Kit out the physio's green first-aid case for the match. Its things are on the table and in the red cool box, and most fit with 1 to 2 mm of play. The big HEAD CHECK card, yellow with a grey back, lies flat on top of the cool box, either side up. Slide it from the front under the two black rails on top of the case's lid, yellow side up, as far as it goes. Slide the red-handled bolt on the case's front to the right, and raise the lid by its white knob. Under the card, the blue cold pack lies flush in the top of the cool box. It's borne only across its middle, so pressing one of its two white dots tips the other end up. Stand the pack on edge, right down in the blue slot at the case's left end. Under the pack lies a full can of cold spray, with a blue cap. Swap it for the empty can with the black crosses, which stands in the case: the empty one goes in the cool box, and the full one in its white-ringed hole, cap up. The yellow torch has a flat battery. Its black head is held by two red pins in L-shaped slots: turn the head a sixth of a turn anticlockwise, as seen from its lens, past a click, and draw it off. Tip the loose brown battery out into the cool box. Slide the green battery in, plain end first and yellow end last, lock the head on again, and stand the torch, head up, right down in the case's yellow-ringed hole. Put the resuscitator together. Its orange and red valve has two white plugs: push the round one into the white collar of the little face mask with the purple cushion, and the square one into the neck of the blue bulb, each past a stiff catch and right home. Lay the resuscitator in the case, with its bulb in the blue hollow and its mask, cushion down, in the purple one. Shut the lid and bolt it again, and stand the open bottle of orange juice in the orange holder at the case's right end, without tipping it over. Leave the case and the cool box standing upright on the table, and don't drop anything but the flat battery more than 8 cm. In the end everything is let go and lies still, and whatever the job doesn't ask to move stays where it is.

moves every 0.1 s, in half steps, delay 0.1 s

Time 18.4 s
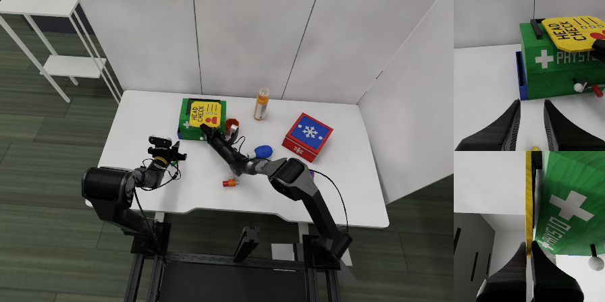C561 R474707389432497574497600501004 L450710376516546587598504480025

R502512500
R502512500
R502510500
R502510500
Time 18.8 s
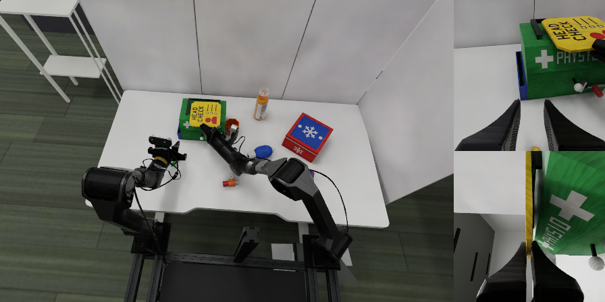C561 R474707389432497574497600501004 L450710376516546587598504480025

R502510500
R500510500
R500510500
R500508500
R500508500
R500506500
R500506500
R500506500
R500506500
R500506500
R502506500
R500504500
R500506500
R500504500
R500504500
R500504500
R500504500
R500498500
R500494500
R500488498
R500482498
R494480489498502500497
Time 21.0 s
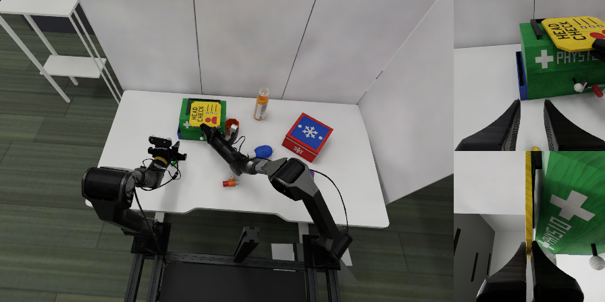C561 R474707389432498573496600500004 L450710376516546587598504480025

R487478478
R481480449500504500497
R476480419500504500497
R472482405
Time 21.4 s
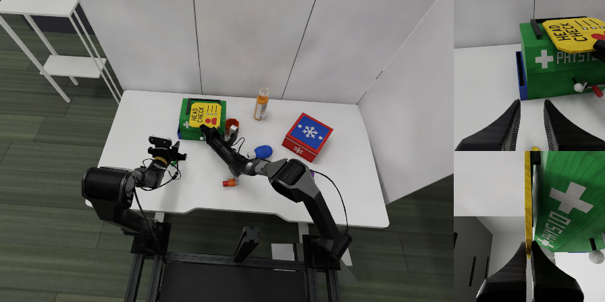C561 R474707387434501575497600497004 L450710376516546587598504480025

R474482405502498502497
R480484420
R486486433
R489490454
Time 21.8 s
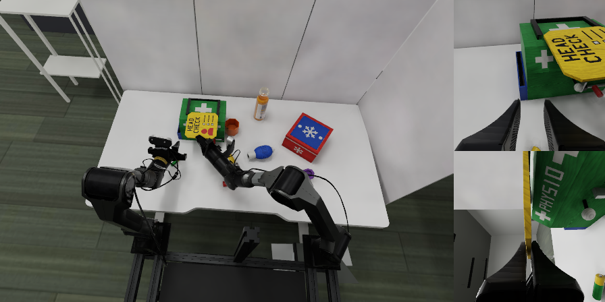C561 R470708374435502576498600495004 L450710376516546587598504480025

R492482473506498503497
R496484489506498501497
R498488498506500499497
R498488502508500499497
R497488504508498499497
R495490503508498499497
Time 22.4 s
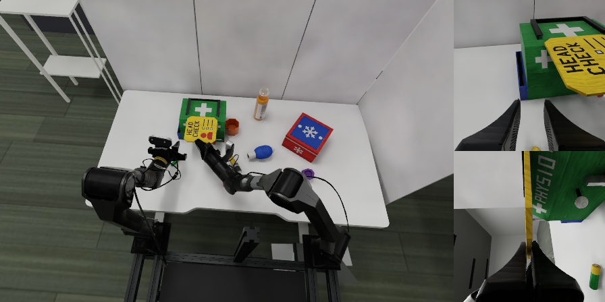C561 R470708372435502576496600494004 L450710376516546587598504480025

R497490508508498501497
R497490506506498501497
R498488502
R498488500
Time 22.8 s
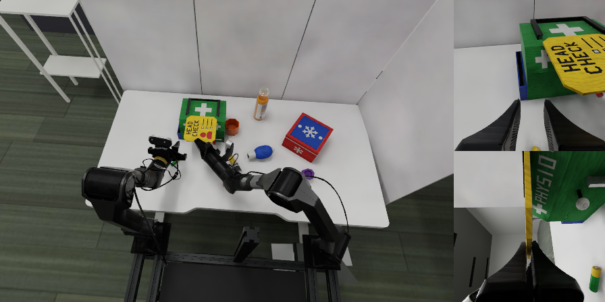C561 R470709373434501575496600495004 L450710376516546587598504480025

R500488500
R500488500
R500488500
R500490500
R500490500
R500490500
R500490500
R500490500
R500492500
R500492500
R500492500
R500492500
R500492500
R500494500
R500494500
R500494500
R500494500
R500494500
R500494500
R498494500
R500496500
R500496500
R500496500
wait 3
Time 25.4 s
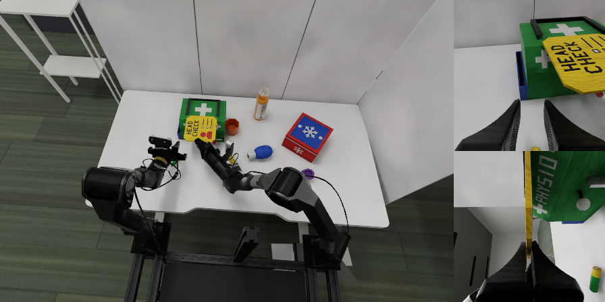C561 R470709373434501575496600496004 L450710376516546587598504480025

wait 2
R499498504
R501498508502502500497
R500498514
R501498520
R500498524
R498502526
R496504524
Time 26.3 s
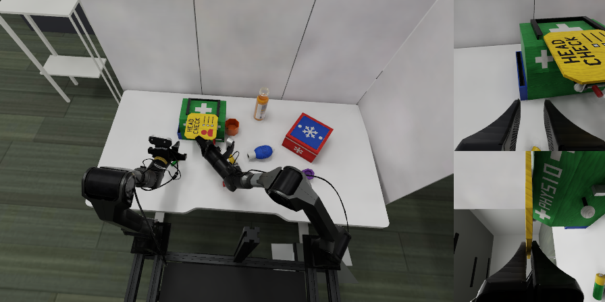C561 R470707375435499576496600497004 L450710376516546587598504480025

R500506528
R501508531
R503508535498502498497
R505510533
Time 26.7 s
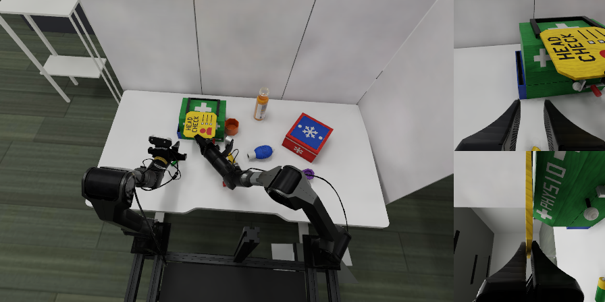C561 R469707377434499575496600498004 L450710376516546587598504480025

R509510532
R512510528
R512510526
R512510526496504499497
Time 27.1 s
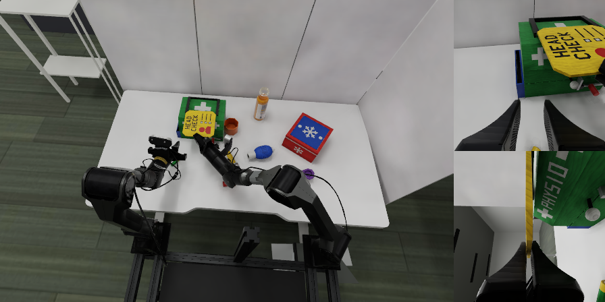C561 R468707378433498574496600499004 L450710376516546587598504480025

R513512522496504499497
R504510513
R498510502
R496510499
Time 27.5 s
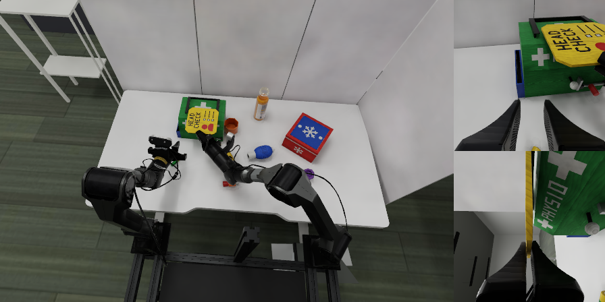C561 R470707381435498576496600499004 L450710376516546587598504480025

R498510498
R498510498
R498508498
R498508498
R498508498
R498508498
R498506498
R498506498
R498506498
R498506498
R500506498
R500506498
R500506500
R500506500
R500504500
R500504498
R500504500
R500504500
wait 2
R500496500
R500490500
R500484500
R500480500
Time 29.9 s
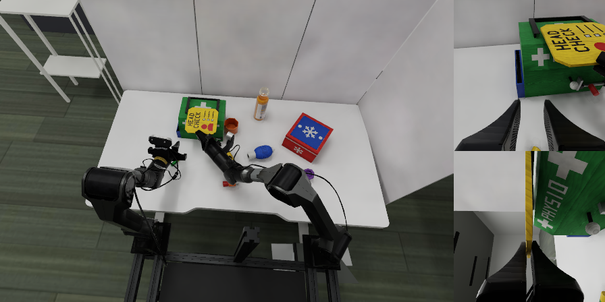C561 R470707381435498576496600499004 L450710376516546587598504480025

R498480488
R493480477500500502497
R492482460498500502497
R488484448
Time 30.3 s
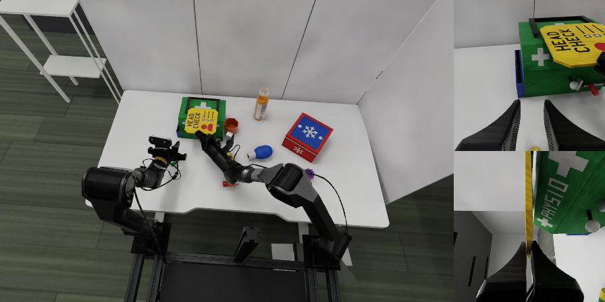C561 R470707380434500575497600497004 L450710376516546587598504480025

R487486450
R488490456500500502497
R496488475
R501486490
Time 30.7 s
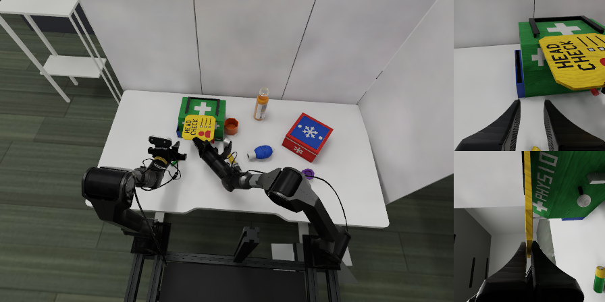C561 R468708373434503575496600493004 L450710376516546587598504480025

R504488501506502499497
R505488507506502499497
R505490509506502499497
R504490513506502499497
R504490511506502499497
R505490509
R505490509
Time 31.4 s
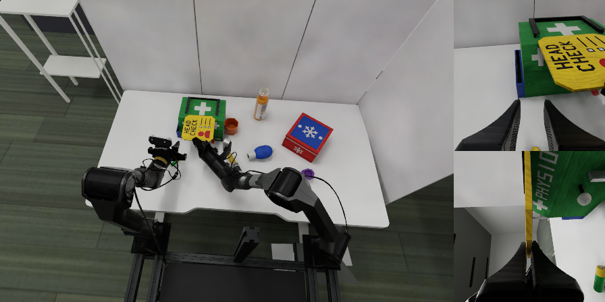C561 R467708373434503575496600493004 L450710376516546587598504480025

R505490509
R505490509
R505490509
R505490507
R505490507
R505490507
R505492505
R503492505
R502492502
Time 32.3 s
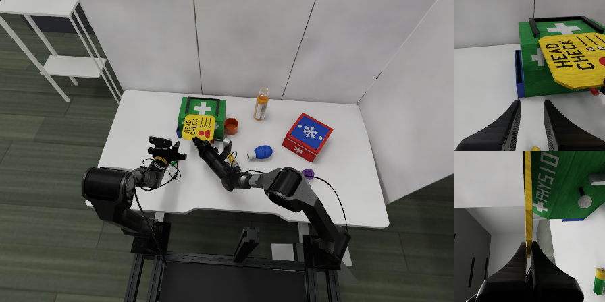C561 R468708374434503575497600494004 L450710376516546587598504480025

R502492500
R500492500
R500494500
R500494500
R500494500
R500494500
R500494500
R500494500
R500494500
R500496500
R500496500
R500496500
R498496498
R498496498
R498496498
R496498497500500502497
R494500497
R496502499
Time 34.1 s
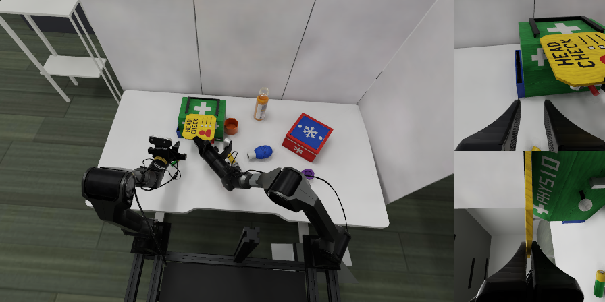C561 R468708375435502576497600494004 L450710376516546587598504480025

R496504499
R496502501
R495502503
R497502506
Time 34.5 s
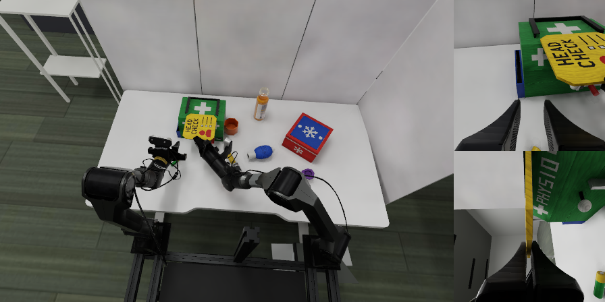C561 R468708375435502576497600495004 L450710376516546587598504480025

R497502506
R497502508
R497502510
R497502510
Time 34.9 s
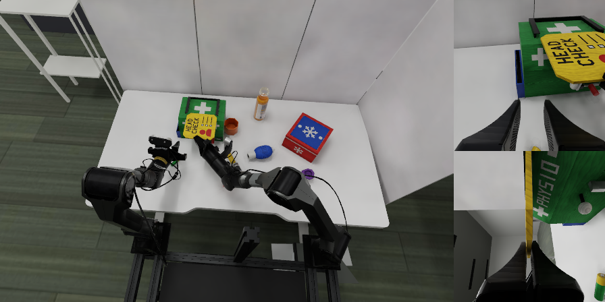C561 R469708376435502576496600495004 L450710376516546587598504480025

R495502509
R495504507
R495504507
R495506507
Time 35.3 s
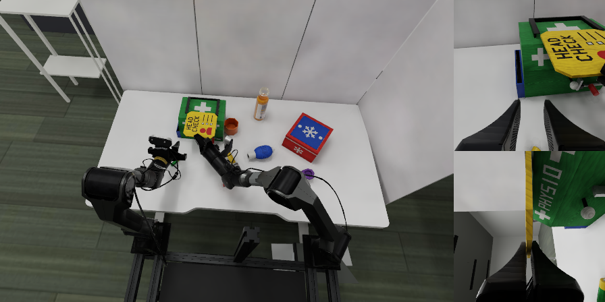C561 R469708377436501577496600495004 L450710376516546587598504480025

R495506509
R495506507
R493506505
R495504503
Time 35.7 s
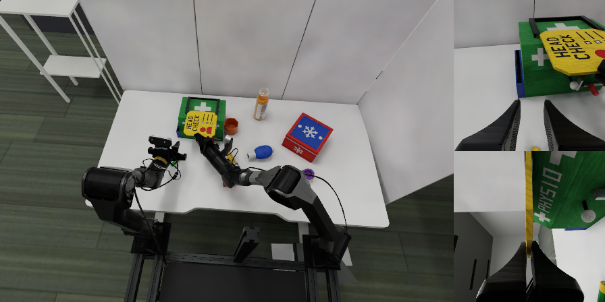C561 R469708379435501576496600495004 L450710376516546587598504480025

R496504501
R496504501
R496504501
R496504499
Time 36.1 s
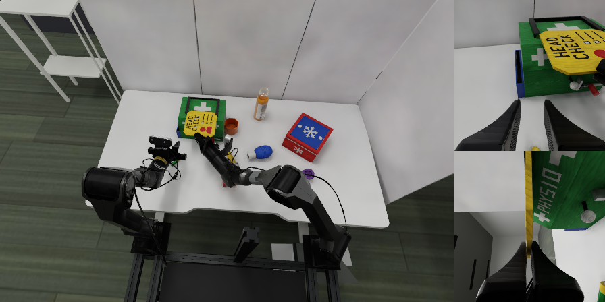C561 R469708379435501576496600495004 L450710376516546587598504480025

R496504499
R496504497
hold
hold
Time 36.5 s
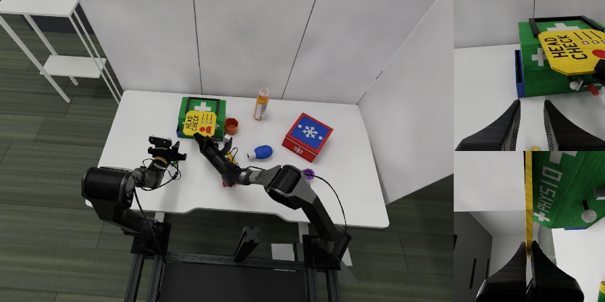C561 R468708379435501576496600495004 L450710376516546587598504480025

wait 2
R500504502502500500497
R499504506
R500504510
R502504512
R504504517502502500497
R505504523
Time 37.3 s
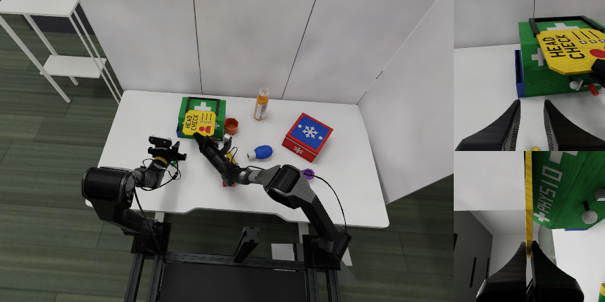C561 R468708380434501576496600496004 L450710376516546587598504480025

R506504529502500500497
R505504531
R505502531
R505502531502500500497
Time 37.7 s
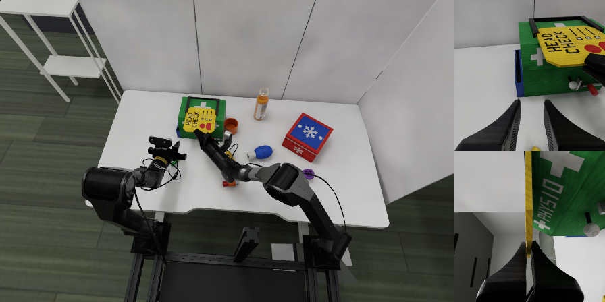C561 R468709384434499576496600497004 L450710376516546587598504480025

R505500531
R505500533
R505500531
R504500529
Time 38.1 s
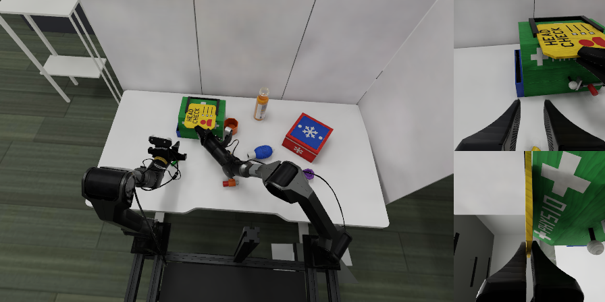C561 R469709389434499575496600498004 L450710376516546587598504480025

R504500527
R504500525
R505498521
R503498519
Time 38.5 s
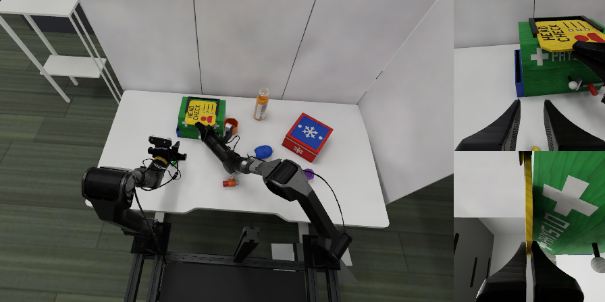C561 R469709393434499575496600498004 L450710376516546587598504480025

R504498515
R502500512
R503500509
R503498505
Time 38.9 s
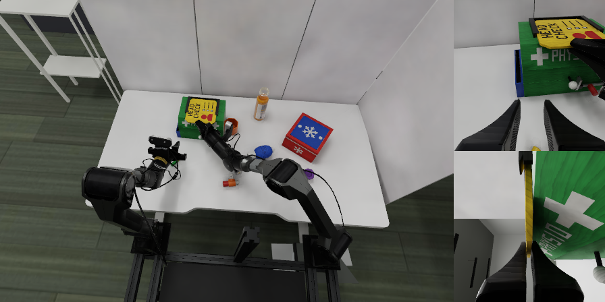C561 R469709395434499575496600498004 L450710376516546587598504480025

hold
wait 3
R502500502500502500514
R502500502500502500511
R502500502500500500507
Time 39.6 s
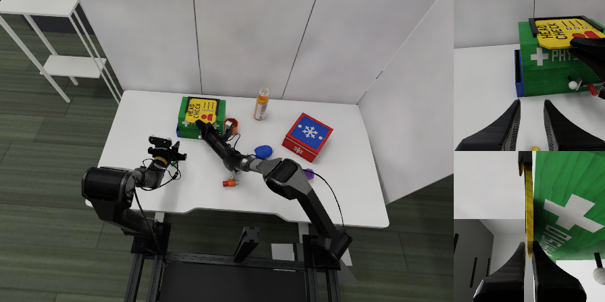C561 R469709395434499575496600498011 L450710376516546587598504480025

hold
hold
hold
R506498487
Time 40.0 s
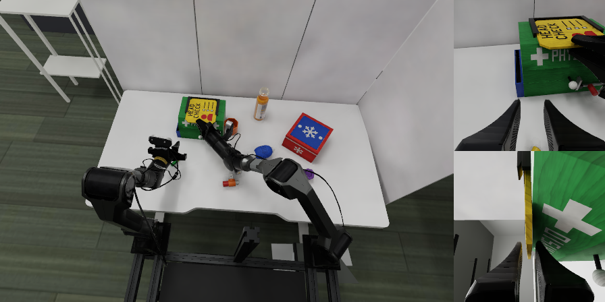C561 R470709396435499576496600497014 L450710376516546587598504480025

R514500476
R527494457 L511500520499494504500
R534480447 L521500537501490506500
R540444437499500496500 L549506552495484509500
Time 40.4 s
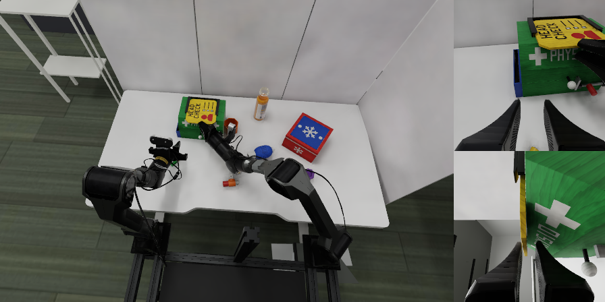C561 R473710392435501576497600496014 L451710377516546587598504480025

R539406431497500493500 L570512557491480509500
R569418431487502476500 L592526536481482505500
R601458434478502458500 L601536513478486501500
R626502440468502445500 L607542490474490498500
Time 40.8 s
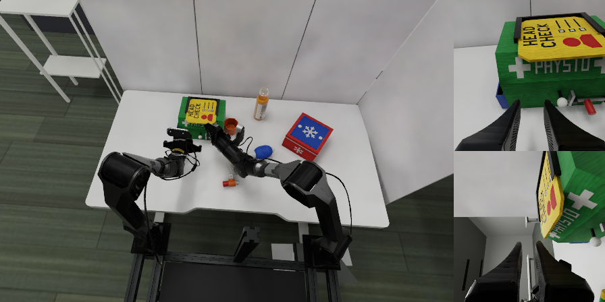C561 R482698382435509576504600492014 L463713385506551586599508489025

R643524451465504440500 L607542476472494496500
R642524459464500444500 L599540472475498494500
R637520462465496448500 L589540473477500494500
R640520470467496451500 L559536495484502496500
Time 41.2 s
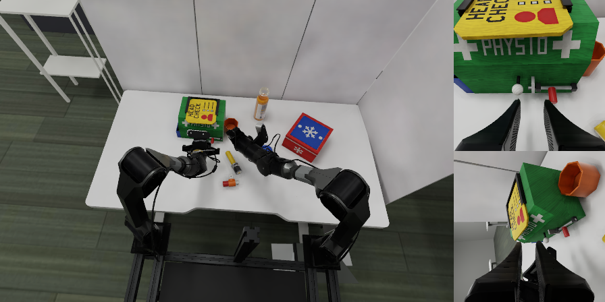C561 R505700374444542572533590473014 L479720382503562578599506491025

R647520480469496449500 L532530513492502497500
R657520491472500447500 L516518517
R664518500474502445500 L512506512
R659512508475502450500 L509498507
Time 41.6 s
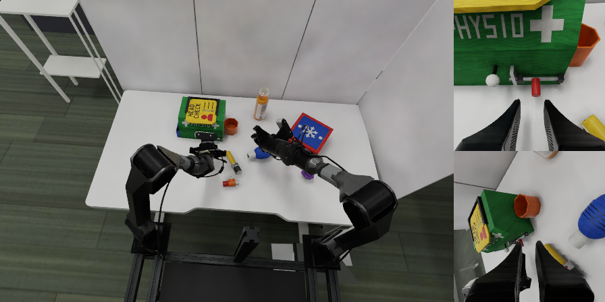C561 R530704372460568562555572458014 L484726382504566575599506490025

R654506513477500452500 L509496505
R650502514478498456500 L510496503
R649502518478498458500 L510496503
R646506522478498460500 L508496503
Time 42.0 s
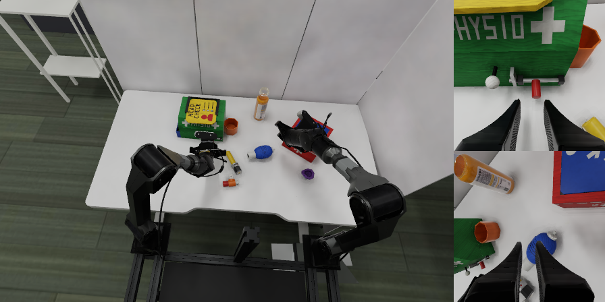C561 R557704375480583553569550448014 L484726383504566575599505490025

R648512524476498460500 L504498503
R646514526474498460500
R645514530473498462500
R633520530477498466500
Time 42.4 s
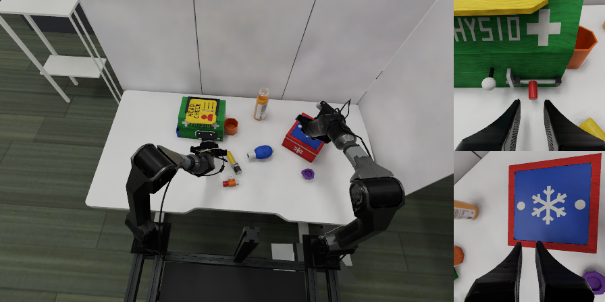C561 R582705380498590543577528443014 L485725383505566575599504490025

R621528530480498471500
R578542518485498480500
R539550508492498489500
R512538500495498495500
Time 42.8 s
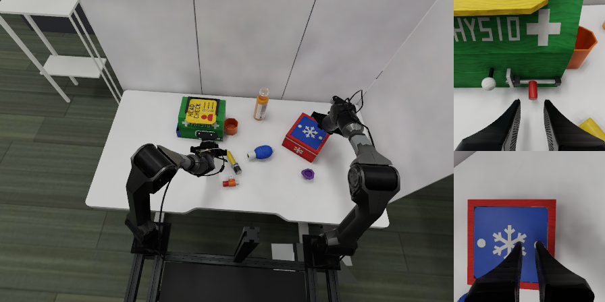C561 R600709385511593534580512441014 L485725383505566575599504490025

R502522500
R500512500
R500510500
R500510500
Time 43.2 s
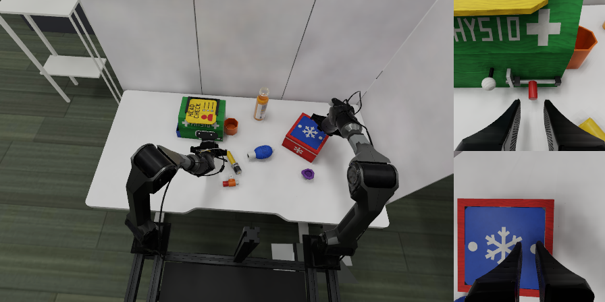C561 R601711385512594533580510441014 L485725383505566575599504490025

R500510498
R498508498
R498506498
hold
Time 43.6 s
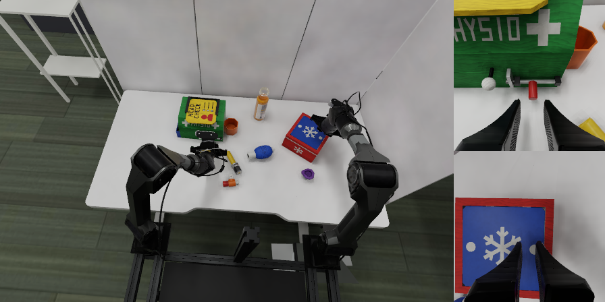C561 R601712385512594533580510441014 L485725383505566575599504490025

hold
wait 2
L503506509
L504512517500498498500
L504520525
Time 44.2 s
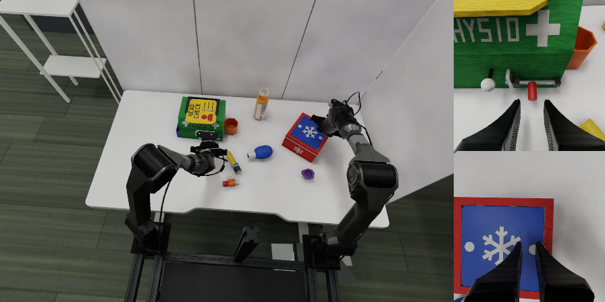C561 R601712385512594533581510442014 L485726384505566575599504490025

L504524527
L502524525
L503520521
L510514514
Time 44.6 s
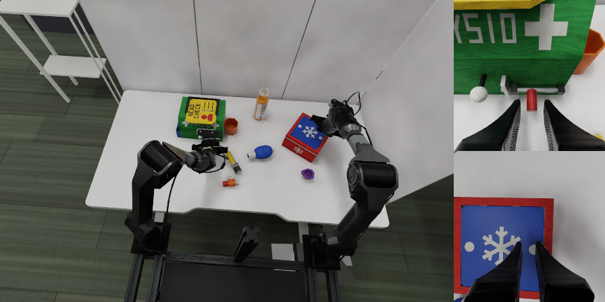C561 R601712385512594533581510442014 L486729388505566575600503491025

L519510507
L524506500
L527504496
L527504492
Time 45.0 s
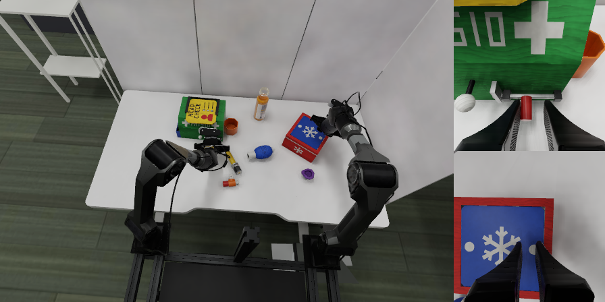C561 R601712385512594533581510442014 L488730390505566575600502491025

L529502492
L526502492
L521502493
L513502494
